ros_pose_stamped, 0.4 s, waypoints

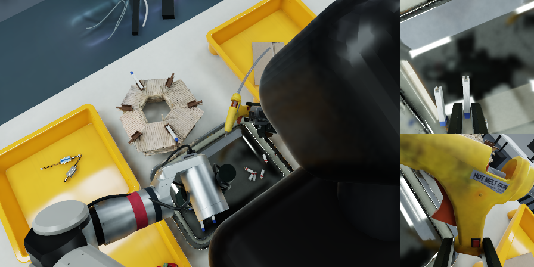R 303 -155 86, 74 40 -54, 66 -60 46, 29. L 200 84 18, 7 -2 -100, -33 -94 0, 6. Camera 89 156 891, 28 -19 -94, -57 -82 0
right_pose: {position: {x: 0.3026, y: -0.1552, z: 0.0862}, orientation: {x: 0.754, y: 0.448, z: 0.480, w: 0.018}}
right_gripper: {position: 0.0290}
left_pose: {position: {x: 0.1998, y: 0.0838, z: 0.0177}, orientation: {x: 0.985, y: -0.166, z: 0.035, w: 0.006}}
left_gripper: {position: 0.0064}

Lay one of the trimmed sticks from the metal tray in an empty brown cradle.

right_pose: {position: {x: 0.3025, y: -0.1551, z: 0.0862}, orientation: {x: 0.754, y: 0.448, z: 0.480, w: 0.018}}
right_gripper: {position: 0.0000}
left_pose: {position: {x: 0.1984, y: 0.0849, z: 0.0283}, orientation: {x: 0.985, y: -0.166, z: 0.035, w: 0.006}}
left_gripper: {position: 0.0000}
